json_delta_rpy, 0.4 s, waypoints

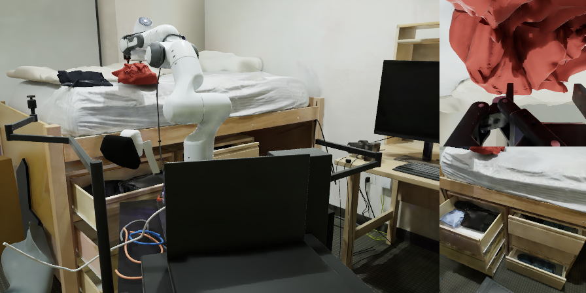R 909 186 121, 80 16 -58, -20 98 0, 68. Camera -1263 260 133, 94 -25 -24, -26 -97 0

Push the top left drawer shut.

{"arm": {"position": {"x": -68.1, "y": -24.9, "z": 49.9}, "rotation": {"roll": -0.4, "pitch": 2.3, "yaw": -0.6}, "grip": 1.00}}
